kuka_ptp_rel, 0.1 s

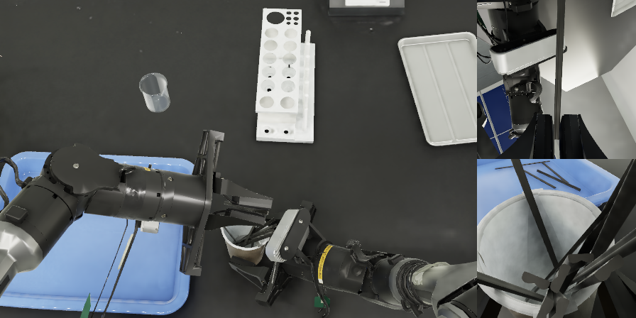R joints 31 119 -43 -44 -51 18, 311 22 44, 37 83 -41, 91 -41 -2, 54. L joints -19 91 -64 -66 59 -55, 280 9 237, 10 -86 -50, 89 -15 43, 3. Camera 5 -3 862, 48 5 -87, 4 -100 -4

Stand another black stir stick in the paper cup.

R: GRIP(53.6)
L: PTP_REL {A1 -0.33, A2 1.35, A3 -0.33, A4 -1.90, A5 -0.08, A6 -2.04}
L: GRIP(1.0)
